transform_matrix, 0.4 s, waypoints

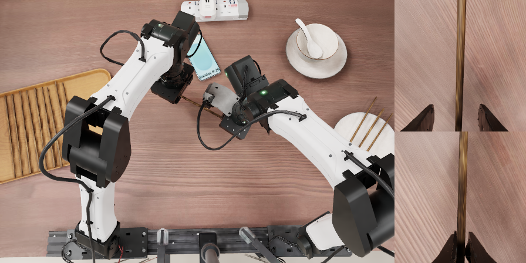R 292 -54 96, 16 29 -95, 86 -50 -1, 5. L 368 80 90, -3 0 -100, 86 -50 -3, 38. Camera 16 18 889, 30 1 -95, -1 -100 -1
right matrix: 0.478 0.864 0.158 0.292 0.816 -0.503 0.285 -0.054 0.326 -0.007 -0.945 0.096; gripper: 0.005
left matrix: 0.502 0.865 -0.032 0.368 0.865 -0.502 0.000 0.080 -0.016 -0.028 -0.999 0.090; gripper: 0.038

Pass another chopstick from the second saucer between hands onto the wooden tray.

right matrix: 0.474 0.867 0.156 0.292 0.818 -0.499 0.287 -0.053 0.326 -0.008 -0.945 0.096; gripper: 0.000
left matrix: 0.499 0.866 -0.023 0.371 0.867 -0.499 0.000 0.080 -0.012 -0.020 -1.000 0.093; gripper: 0.000
